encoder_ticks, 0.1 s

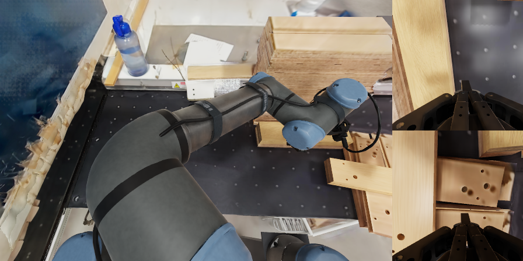R joints -129 -105 -105 -59 95 -126, 359 -735 118, 6 5 -100, 100 -7 5, 0. L joints -139 -126 -75 -66 91 44, 384 -335 118, 5 -4 -100, -100 7 -5, 0. Camera 78 4 742, 48 4 -87, 5 -100 -1
581,853,849,1372,3124,615,0,468,617,1198,1300,3081,2551,0

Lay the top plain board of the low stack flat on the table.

599,857,841,1383,3128,630,0,480,629,1176,1315,3082,2559,0
